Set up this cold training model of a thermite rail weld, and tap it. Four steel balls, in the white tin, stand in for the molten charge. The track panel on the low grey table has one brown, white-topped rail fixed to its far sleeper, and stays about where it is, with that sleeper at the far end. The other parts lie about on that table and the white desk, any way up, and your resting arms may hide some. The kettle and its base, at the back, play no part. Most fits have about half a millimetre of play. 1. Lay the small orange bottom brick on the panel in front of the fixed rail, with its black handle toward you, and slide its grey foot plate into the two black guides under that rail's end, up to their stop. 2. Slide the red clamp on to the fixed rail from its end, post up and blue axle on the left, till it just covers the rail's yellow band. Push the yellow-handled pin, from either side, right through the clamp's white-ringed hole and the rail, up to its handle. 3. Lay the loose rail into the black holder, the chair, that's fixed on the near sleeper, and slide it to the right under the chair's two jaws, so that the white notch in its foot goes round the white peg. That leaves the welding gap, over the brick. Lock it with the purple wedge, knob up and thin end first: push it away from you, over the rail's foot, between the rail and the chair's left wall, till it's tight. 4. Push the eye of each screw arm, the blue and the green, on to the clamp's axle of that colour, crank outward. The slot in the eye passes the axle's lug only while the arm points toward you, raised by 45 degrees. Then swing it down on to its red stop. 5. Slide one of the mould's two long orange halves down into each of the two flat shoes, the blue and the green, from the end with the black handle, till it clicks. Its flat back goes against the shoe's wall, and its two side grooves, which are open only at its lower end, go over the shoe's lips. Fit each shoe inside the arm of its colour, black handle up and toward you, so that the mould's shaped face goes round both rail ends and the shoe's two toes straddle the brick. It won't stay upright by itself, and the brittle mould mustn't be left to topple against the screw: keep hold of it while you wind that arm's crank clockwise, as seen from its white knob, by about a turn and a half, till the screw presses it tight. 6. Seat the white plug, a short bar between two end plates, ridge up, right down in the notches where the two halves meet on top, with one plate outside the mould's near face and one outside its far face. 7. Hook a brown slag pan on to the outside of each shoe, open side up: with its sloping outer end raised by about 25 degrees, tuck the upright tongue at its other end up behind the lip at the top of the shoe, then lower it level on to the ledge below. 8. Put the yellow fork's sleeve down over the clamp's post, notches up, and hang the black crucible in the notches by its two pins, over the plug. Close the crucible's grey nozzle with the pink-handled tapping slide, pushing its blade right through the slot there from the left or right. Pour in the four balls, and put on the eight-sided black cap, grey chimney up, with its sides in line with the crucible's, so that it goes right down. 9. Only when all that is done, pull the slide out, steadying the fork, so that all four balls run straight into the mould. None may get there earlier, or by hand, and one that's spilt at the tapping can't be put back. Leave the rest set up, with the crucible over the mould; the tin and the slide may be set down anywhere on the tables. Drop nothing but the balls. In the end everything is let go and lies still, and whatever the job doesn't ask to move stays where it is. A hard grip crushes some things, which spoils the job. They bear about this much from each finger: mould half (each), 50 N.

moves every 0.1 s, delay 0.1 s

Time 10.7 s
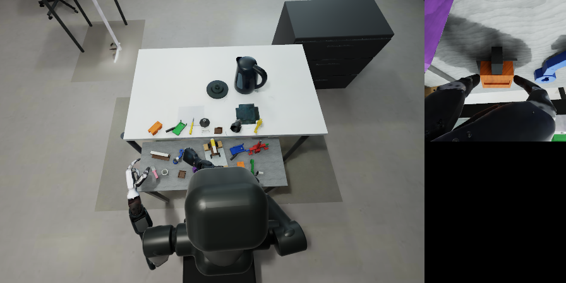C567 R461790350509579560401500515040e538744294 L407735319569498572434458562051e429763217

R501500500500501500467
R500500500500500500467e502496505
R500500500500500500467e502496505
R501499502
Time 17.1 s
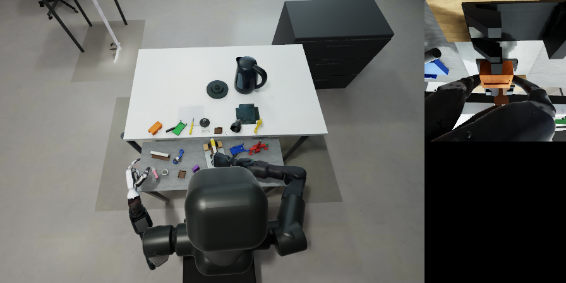C567 R502782341485579560403499478038e590729301 L407735319569498572434458562051e429763217

R496506499e495495507
R497506500
R498505501
R498503500
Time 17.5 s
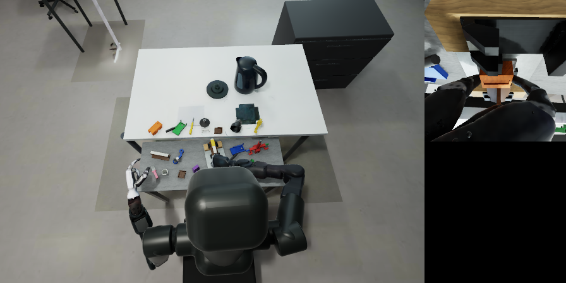C567 R501784340487579560403502477038e589728303 L407735319569498572434458562051e429763217

R498502500
R498500499
R498500500
R498500500
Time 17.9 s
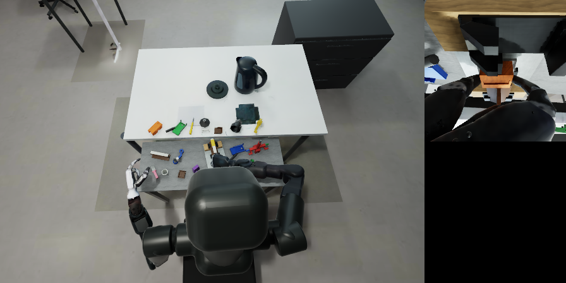C567 R501785340487579561403502477038e589728303 L407735319569498572434458562051e429763217

hold
hold
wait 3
R499503500
R499506501
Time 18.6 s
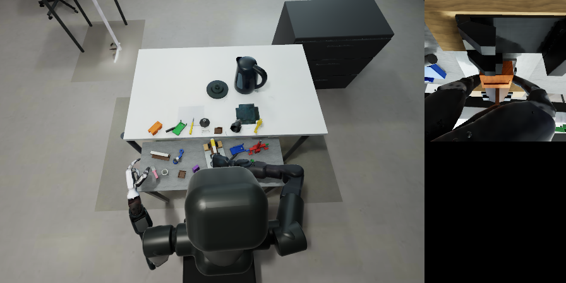C567 R501785340487578561403502476038e588728303 L407735319569498572434458562051e429763217

R499504500
R499504500
R499505500
R499505500
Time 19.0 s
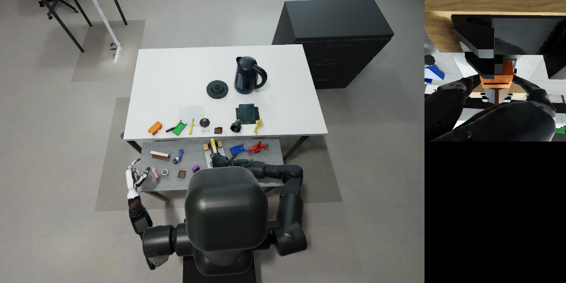C567 R500786341487578561403502476038e587729303 L407735319569498572434458562051e429763217

R500506499
R501506498
R502507498
R502506498
